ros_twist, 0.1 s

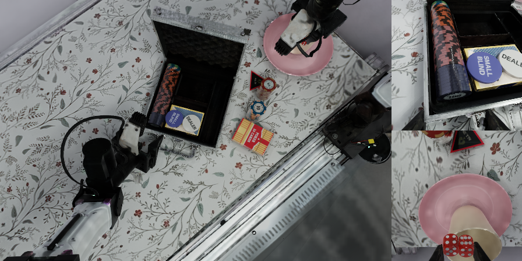R 235 -385 140, -2 -1 -100, 100 2 -2, 29. L 316 52 31, 27 -80 -53, -92 -38 11, 62. Camera 107 62 767, 18 -14 -97, -65 -76 -1

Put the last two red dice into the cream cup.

right_twist: {linear: {x: 0.028, y: -0.055, z: 0.003}, angular: {x: 0.00, y: -0.02, z: -0.08}}
right_gripper: {position: 0.024}
left_twist: {linear: {x: 0.000, y: 0.000, z: 0.000}, angular: {x: -0.03, y: 0.00, z: 0.00}}
left_gripper: {position: 0.045}
